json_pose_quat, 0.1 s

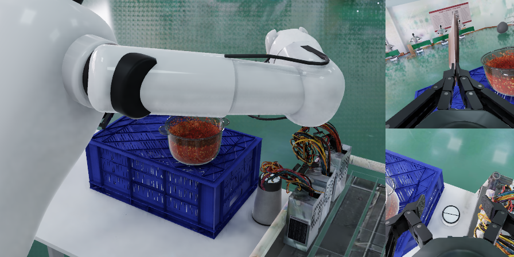R 645 -108 355, 59 36 -72, 51 -86 -1, 93. L 407 272 366, 99 -13 7, -11 -96 -25, 2. Camera -416 -697 978, 67 56 -49, 65 -76 0
{"right": {"position": [0.645, -0.108, 0.355], "rotation": [0.101, -0.895, -0.245, -0.358], "gripper": 0.093}, "left": {"position": [0.407, 0.272, 0.366], "rotation": [0.045, -0.670, 0.130, -0.730], "gripper": 0.002}}

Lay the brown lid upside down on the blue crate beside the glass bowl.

{"left": {"position": [0.402, 0.290, 0.357], "rotation": [-0.066, -0.685, -0.008, -0.725], "gripper": 0.000}}
